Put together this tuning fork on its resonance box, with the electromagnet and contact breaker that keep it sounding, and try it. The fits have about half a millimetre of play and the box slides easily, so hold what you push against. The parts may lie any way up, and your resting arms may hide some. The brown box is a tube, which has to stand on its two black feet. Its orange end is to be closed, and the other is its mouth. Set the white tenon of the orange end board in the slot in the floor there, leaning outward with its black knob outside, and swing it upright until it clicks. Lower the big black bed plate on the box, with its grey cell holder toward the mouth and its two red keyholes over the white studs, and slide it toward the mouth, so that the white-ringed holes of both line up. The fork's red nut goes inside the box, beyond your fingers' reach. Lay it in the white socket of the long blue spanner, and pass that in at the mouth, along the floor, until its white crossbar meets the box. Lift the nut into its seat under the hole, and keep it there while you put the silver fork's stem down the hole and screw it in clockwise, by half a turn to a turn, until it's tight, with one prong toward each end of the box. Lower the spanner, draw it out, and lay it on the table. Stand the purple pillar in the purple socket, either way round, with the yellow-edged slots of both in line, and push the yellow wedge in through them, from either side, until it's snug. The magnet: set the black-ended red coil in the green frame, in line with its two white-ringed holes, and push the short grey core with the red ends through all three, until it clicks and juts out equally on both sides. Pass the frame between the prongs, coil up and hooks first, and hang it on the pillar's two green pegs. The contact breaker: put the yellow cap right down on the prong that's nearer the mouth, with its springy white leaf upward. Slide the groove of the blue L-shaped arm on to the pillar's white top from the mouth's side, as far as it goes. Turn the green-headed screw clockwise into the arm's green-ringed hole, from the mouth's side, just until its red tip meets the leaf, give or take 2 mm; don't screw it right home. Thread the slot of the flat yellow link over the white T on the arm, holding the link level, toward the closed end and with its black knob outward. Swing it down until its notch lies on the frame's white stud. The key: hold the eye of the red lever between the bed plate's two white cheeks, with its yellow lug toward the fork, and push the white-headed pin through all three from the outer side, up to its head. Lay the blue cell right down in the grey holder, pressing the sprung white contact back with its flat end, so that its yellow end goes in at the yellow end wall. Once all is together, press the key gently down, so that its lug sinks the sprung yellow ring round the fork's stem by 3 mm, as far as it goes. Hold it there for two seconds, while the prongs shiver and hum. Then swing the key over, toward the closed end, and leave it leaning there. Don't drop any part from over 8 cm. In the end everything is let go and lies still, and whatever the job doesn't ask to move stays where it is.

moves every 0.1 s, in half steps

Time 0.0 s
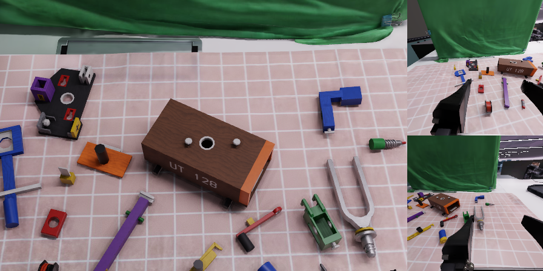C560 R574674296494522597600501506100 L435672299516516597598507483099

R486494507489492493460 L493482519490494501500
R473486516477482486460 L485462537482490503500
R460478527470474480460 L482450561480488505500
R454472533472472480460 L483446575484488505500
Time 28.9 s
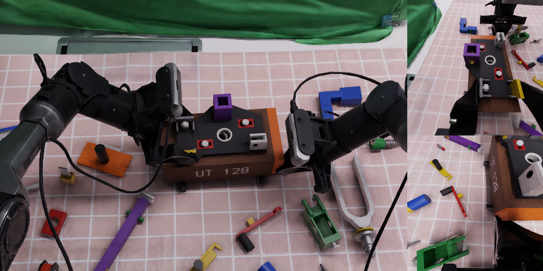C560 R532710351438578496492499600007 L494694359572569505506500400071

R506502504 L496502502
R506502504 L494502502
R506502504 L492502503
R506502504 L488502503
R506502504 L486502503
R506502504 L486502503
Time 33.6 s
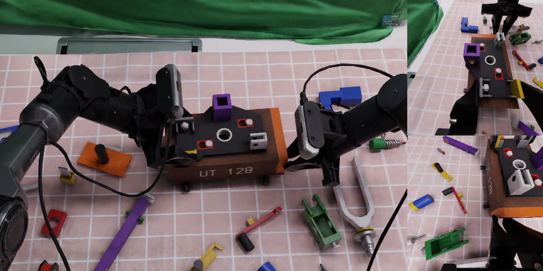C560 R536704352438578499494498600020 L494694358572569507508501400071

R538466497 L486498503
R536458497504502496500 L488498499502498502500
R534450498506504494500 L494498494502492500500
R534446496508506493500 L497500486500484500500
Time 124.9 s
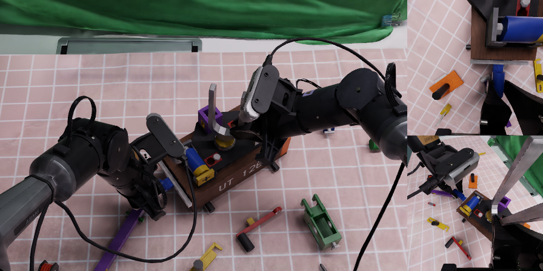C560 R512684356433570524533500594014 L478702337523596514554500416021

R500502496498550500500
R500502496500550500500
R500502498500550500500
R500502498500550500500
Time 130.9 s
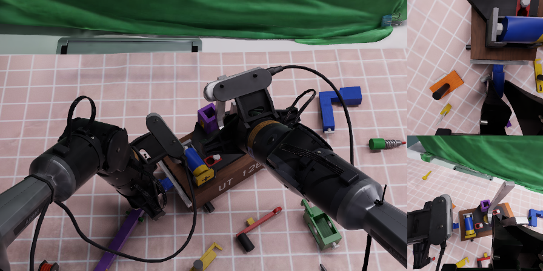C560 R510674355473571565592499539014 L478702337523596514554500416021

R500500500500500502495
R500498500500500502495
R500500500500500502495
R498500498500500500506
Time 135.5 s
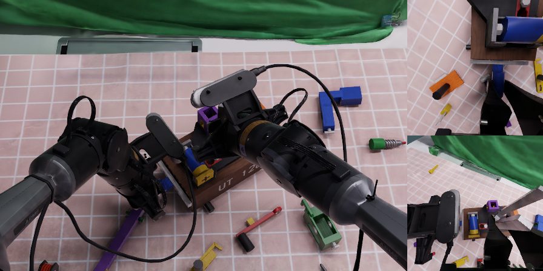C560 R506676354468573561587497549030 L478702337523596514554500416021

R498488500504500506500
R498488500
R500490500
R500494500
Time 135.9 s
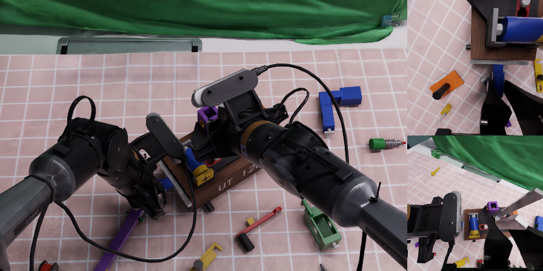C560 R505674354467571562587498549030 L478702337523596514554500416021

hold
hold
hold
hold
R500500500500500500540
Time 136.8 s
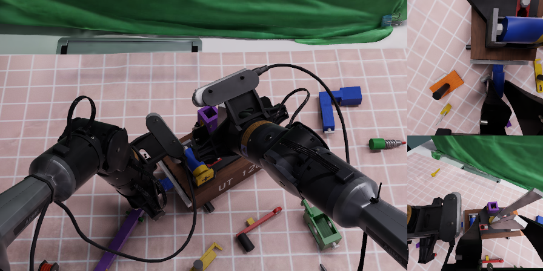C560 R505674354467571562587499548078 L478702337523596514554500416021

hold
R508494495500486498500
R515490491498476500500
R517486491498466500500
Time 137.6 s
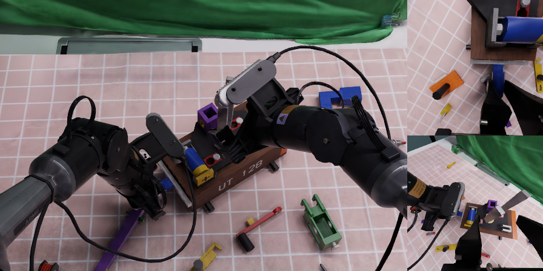C560 R510671354451571550570498572078 L478702337523596514554500416021

R499498508500458500500
R497504508498458500500
R496508506498458500500
R490510507498460502500
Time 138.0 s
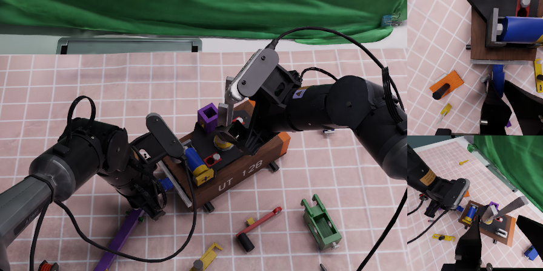C560 R510670356441571538552498585078 L478702337523596514554500416021

R486512507498462502500
R484512507496470502500
R484514505496474502500
R484514505496476502500
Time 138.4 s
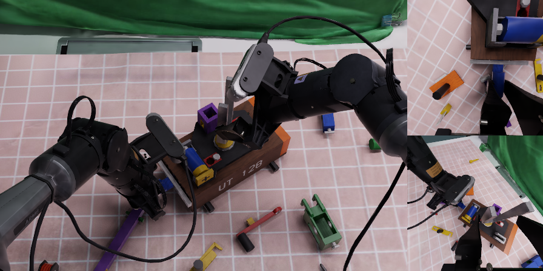C560 R509672357436572527537498593078 L478702337523596514554500416021

R482514505498476502500
R484512503498480502500
R488508501496486502500
R492506499496492502500
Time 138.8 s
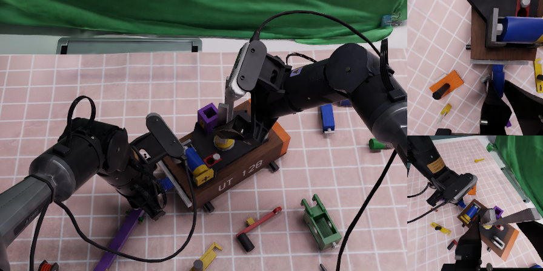C560 R507673359434572522529497596078 L478702337523596514554500416021

R496504498
R496504498
R496504498
R496502498
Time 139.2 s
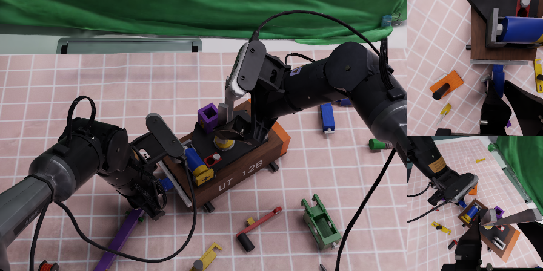C560 R507674358433571521528498596078 L478702337523596514554500416021

hold
hold
hold
hold
R498504498500498500495
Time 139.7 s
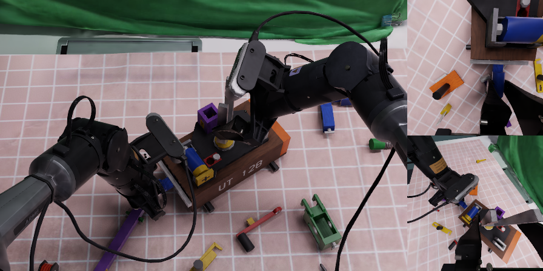C560 R507674358433571520528499596077 L478702337523596514554500416021

R498506498500496500495
R498504498498496500493
R500502498498498500493
R500500498500500500493
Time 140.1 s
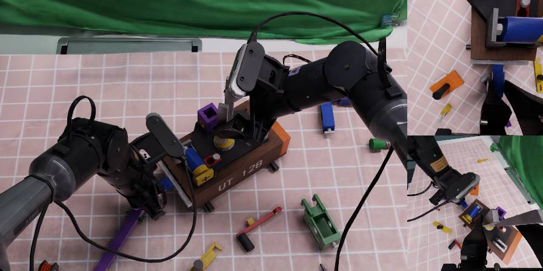C560 R507674358432571518526500597068 L478702337523596514554500416021

R500500500500500500494
hold
hold
hold
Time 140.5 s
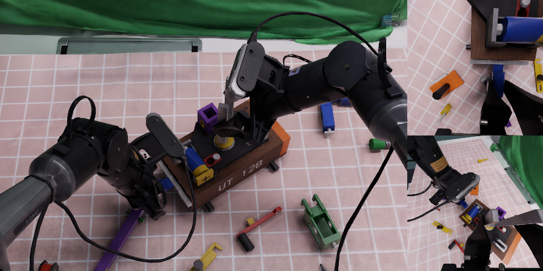C560 R507674358432571518526500597063 L478702337523596514554500416021

hold
R500500500500500500495
R500500500500500500495
R500500500500500500493
R500500500500500500493
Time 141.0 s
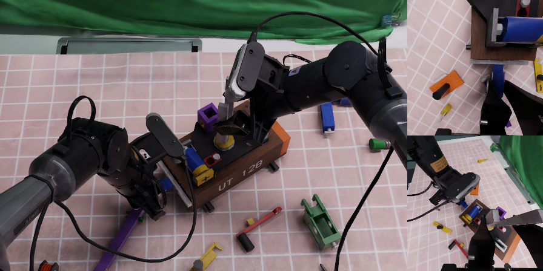C560 R507674358432571518526500597055 L478702337523596514554500416021

R500500500500500500493
R500500500500500500493
R500500500500500500495
R500500500500500500495
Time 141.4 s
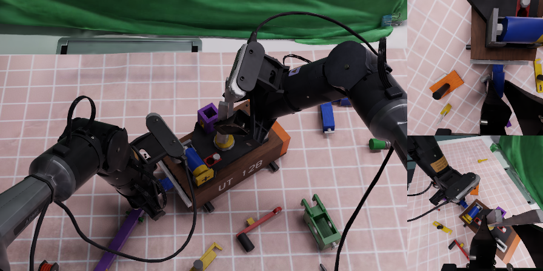C560 R507674358432571518526500597054 L478702337523596514554500416021

R500500500500500500506
hold
hold
hold
R500500500500516500500
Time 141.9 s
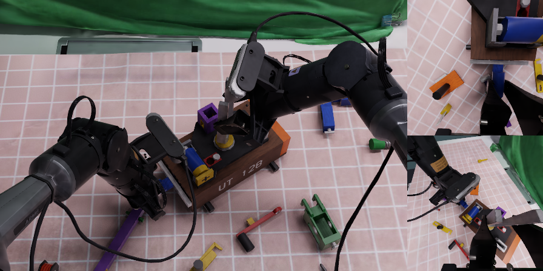C560 R507674358432571518526500597054 L478702337523596514554500416021

R500502502500530502500
R500502500500542502500
R502502502500546500500
R502502502500546500500
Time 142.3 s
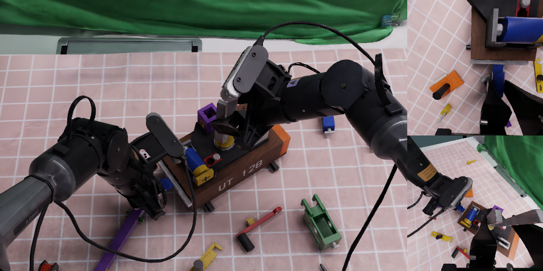C560 R507674358437571532546500589054 L478702337523596515554500416021

R502502502500546500500
R502502502500546500500
R502502502500548500500
R502502500500548500500
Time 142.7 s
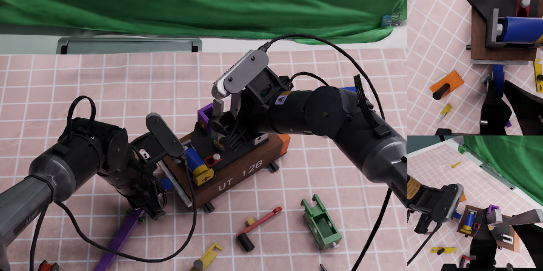C560 R507674359447571547567501574054 L478702337523596515554500416021

R502500500500546500500
R502500500500546502500
R502500500500546502500
R502502500500532502500
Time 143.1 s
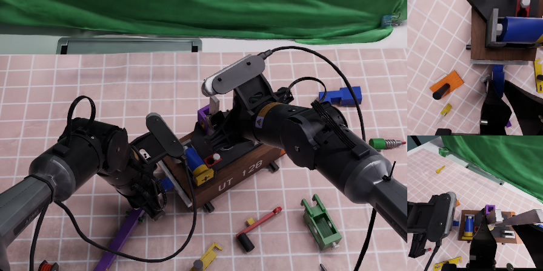C560 R507674359461572558582499557054 L478702338523596515554500416021

R504500500500520504500
R502502498500508504500
hold
hold
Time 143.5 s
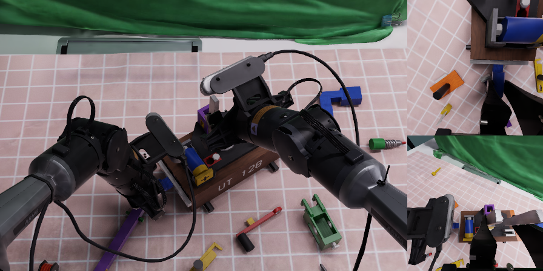C560 R507674359463571560585499553054 L477702338523596515554500416021

R500498498
R500494498
R500492498
R500490498
R500490498
R500490498
R500490498
R500490498
R498490498
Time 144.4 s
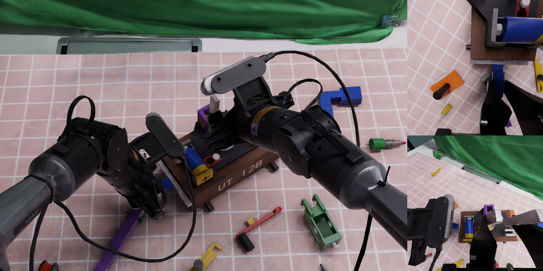C560 R507674359463571560585500552054 L477702338523596515554500416021

R500490498
R500492498
R500492500
R500492500
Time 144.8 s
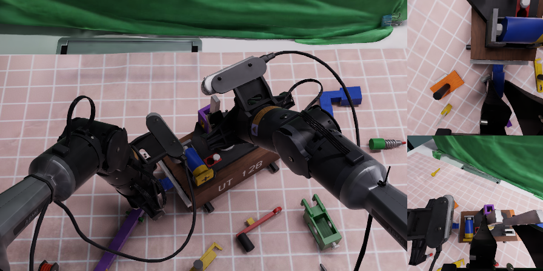C560 R508674359464572560586500552054 L478702338523596515554500416021

R500492500
R498492500
R498494502
R498494502
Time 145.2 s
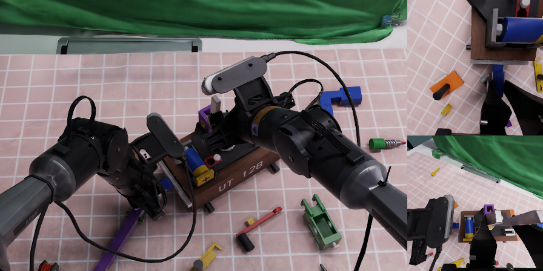C560 R508674358464572560586500551054 L478702337523596515554500416021

R498494502
R498494502
R498494502
R498494502
R498494502
R500496502
R500496502
R498496502
R498496502
R498496502
R498496502
R500496502
R500500502502502500500
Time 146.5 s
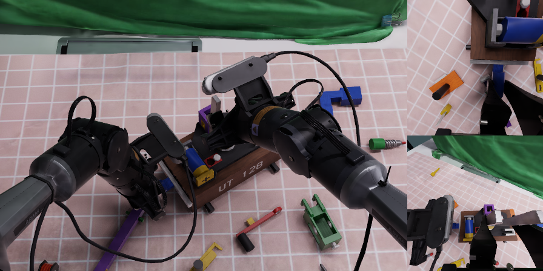C560 R508674359464572560586501551054 L478702337523596514554500416021

R500504502500506500500
R498504500500508502500
R498504500500508502500
R500500500500500500500
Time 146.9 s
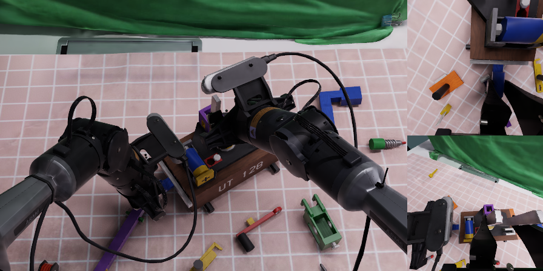C560 R508674359466572561588501548054 L478702337523596514554500416021

R500500500500500500500
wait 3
L500504500
L498510500
L496514500
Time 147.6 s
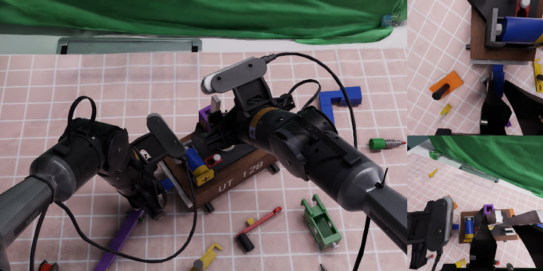C560 R508674358466572561588500548054 L478702337523596515554500416021

L496518500500502502490
L494520502
L494524500
L494528500498502504490
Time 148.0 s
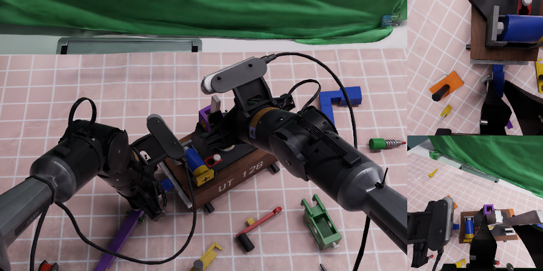C560 R508674358466572561588500548054 L478703338523596515554501416021

L496528496496502506490
L485524487496502506490
L473516482496502506490
L464512475496504506490
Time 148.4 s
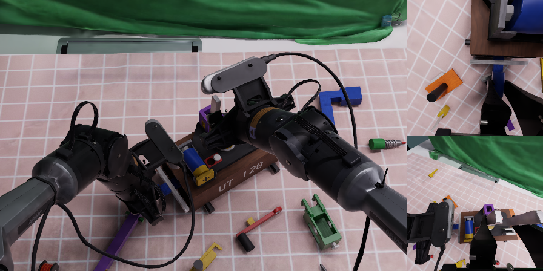C560 R508674358466572561588500548054 L476706336521597514555500416021

L460506473498504506490
L460504475498504506490
L460504475498506504490
L460504475498506504490
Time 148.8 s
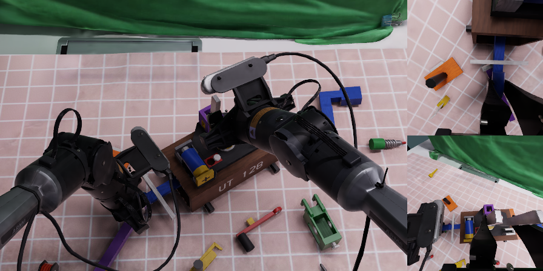C560 R508674358466572561588500548054 L470705333519597513555500416021

L460504473498506504490
L462504473
L462504473
L462504473
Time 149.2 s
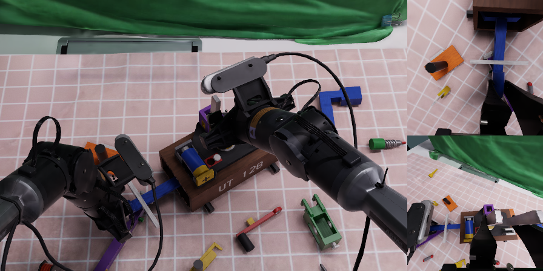C560 R508674358466572561588500548054 L464705329519597512554500416021

L462504471
L462504471498502502490
L460504471
L460504471
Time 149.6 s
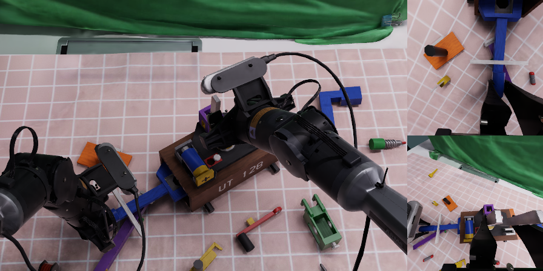C560 R508674358466572561588500548054 L458705325518598512555500416021

L460504469
L472504478
L476504480
L476504480
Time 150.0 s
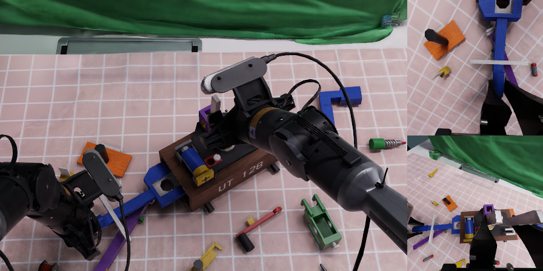C560 R508674358466572561588500548054 L453704323518598513555501417021

L476506478
L483506481
L487506483
L487506485
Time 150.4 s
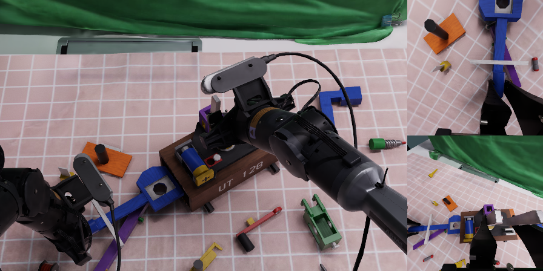C560 R508674358466572561588500548054 L450704321518597513555501417021

L485506483
L483506481
L483506481
L489506485
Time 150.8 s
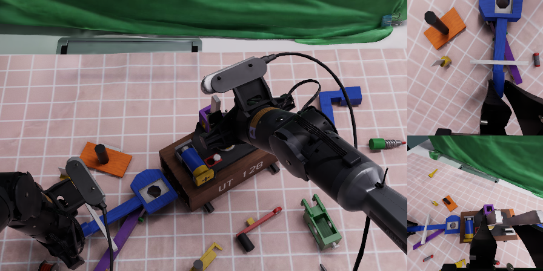C560 R508674358466572561588500548054 L448704320518597513555501417021

L495506486
L497506488
L497506490
L499506490
L499506490
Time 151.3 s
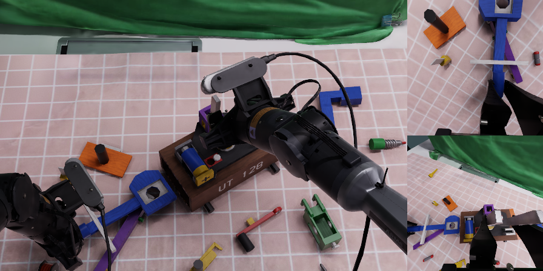C560 R508674358466572561588500548054 L448704319518597513555501416021

L499506490
L500504494
L500502496
hold
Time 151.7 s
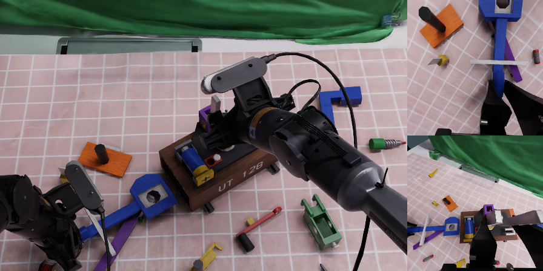C560 R508674358466572561588500548054 L448705318518598512554500416021

hold
R500500500500500500514
R500500500500500500513
R500502500500500500507
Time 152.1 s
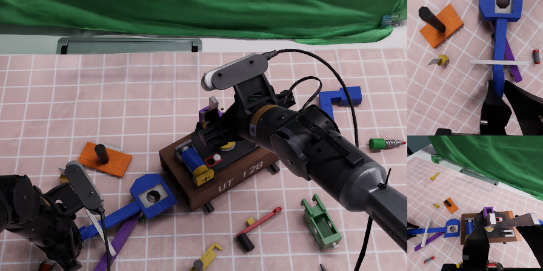C560 R507671359465570563588501548066 L448705318518598512554500416021

R502516496
R504522496494500496500
R504522496494500496500
R504520496494500496500
R504520496496500496500
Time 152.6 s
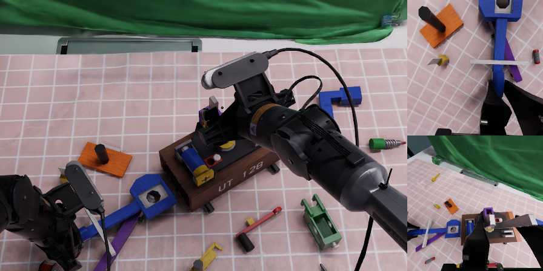C560 R507671359465570563588501548066 L448705318518598512554500416021

R509510485496500494500 L484476505502488500490
R514500477496500494500 L469450512504474500490
R514496479 L471452512506474500490
R516472473 L467454518508470499490
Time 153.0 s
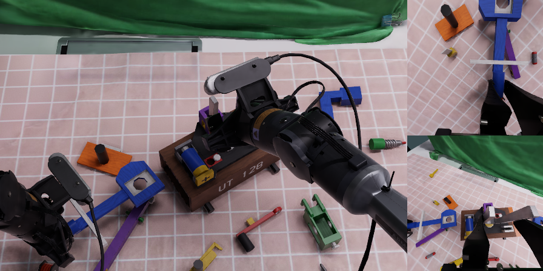C560 R509673357466572560588501548066 L444699319518597515563501422021

R519456464 L462456523512466497490
R507462453492504505500 L454462527514458495490
R488476449485508511500 L450468528514456495490
R468500448475516516500 L448480526512454495490
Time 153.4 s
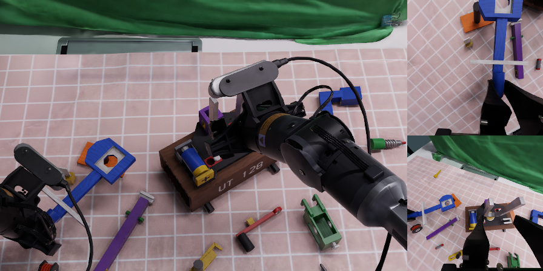C560 R509668350466574558589505545066 L436694321515596524579503438021

R454516449469522518500 L444490526512454495490
R444522452465526521500 L439502522510452497490
R439530456465526521500 L437512517508452497490
R437538458463528519500 L434520509506452498490
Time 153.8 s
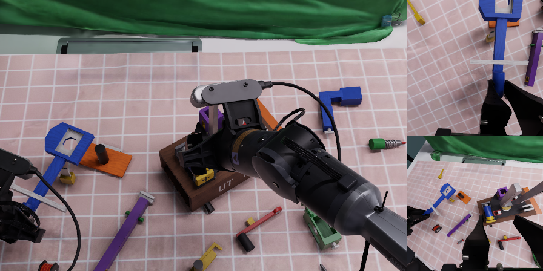C560 R500673342465581548593522530066 L427695323510595530592502462021

R435542457465528517500 L430528501502454500490
R454528469475520512500 L450522502502468500490
R454528469477520510500 L450528498498470500490
R447528466475522510500 L445536492496468500490
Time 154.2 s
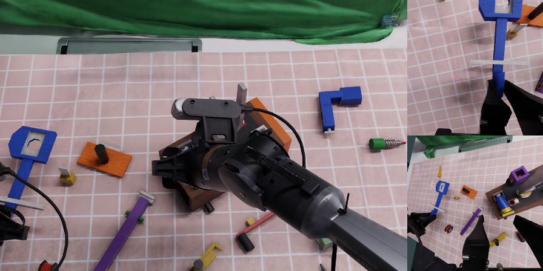C560 R492679336466585540594531514066 L418699322505595531598501481021

R454524471478520508500 L451532494496472500490
R449530464477520508500 L453542487496472500490
R447532460476520506500 L451552484496470500490
R449530462478520506500 L453552485496472500490
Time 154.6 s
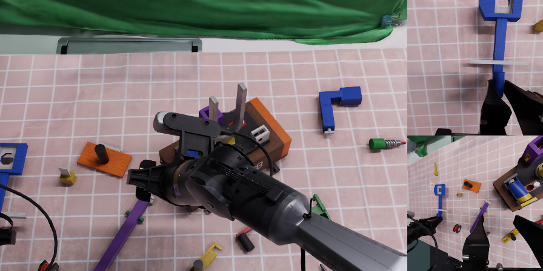C560 R484684330467589532593536498066 L411706318501596528600499498021

R447532456478522506500 L469532494498482502490
R444534454476522506500 L484514503500492502490
R444534454476522506500 L490504507
R446536450476522504500 L492504505
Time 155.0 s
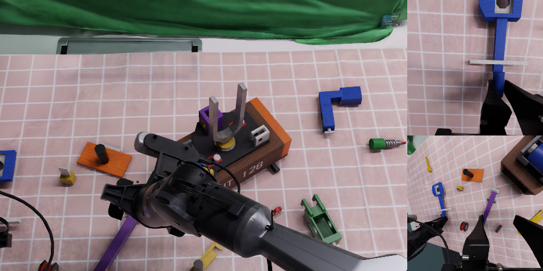C560 R475690323468591525591537482066 L409709317500596527600499504021

R446538446478524502500 L492504507
R450536446480522501500 L494504506
R465526460484516501500 L494502504
R474522468488514499500 L496500504
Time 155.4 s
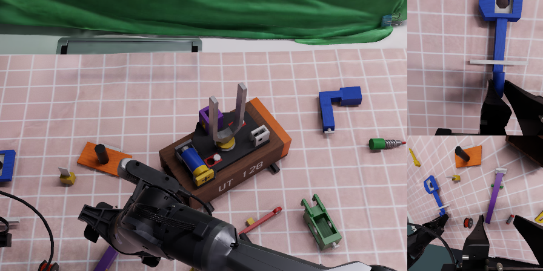C560 R467696315470593519588535469066 L409709317499596527600500504021

R478518472490512499500
R480518473490512499500
R482516473490510499500
R486514479492508499500
